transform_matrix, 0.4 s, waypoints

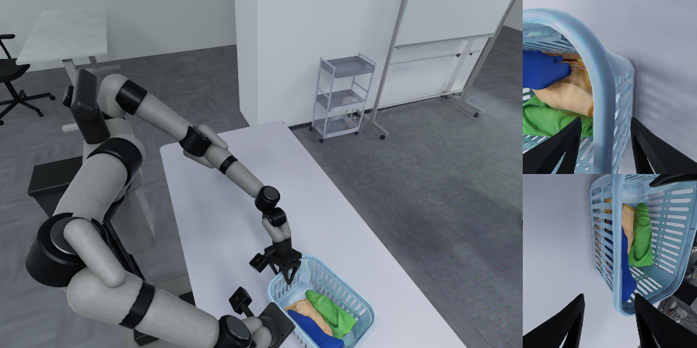R 287 -496 234, 46 18 -87, 81 30 50, 44. L 381 -329 125, -9 -46 -88, -32 85 -42, 45. Camera 151 -717 974, 27 68 -68, 93 -36 1
right matrix: -0.350 0.814 0.465 0.287 0.937 0.302 0.176 -0.496 0.003 0.497 -0.868 0.234; gripper: 0.044
left matrix: -0.943 -0.319 -0.091 0.381 -0.243 0.851 -0.465 -0.329 0.226 -0.416 -0.881 0.125; gripper: 0.045

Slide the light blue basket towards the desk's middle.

right matrix: -0.349 0.814 0.465 0.288 0.937 0.301 0.176 -0.496 0.004 0.497 -0.868 0.234
left matrix: -0.942 -0.316 -0.109 0.386 -0.232 0.852 -0.469 -0.285 0.241 -0.417 -0.876 0.210
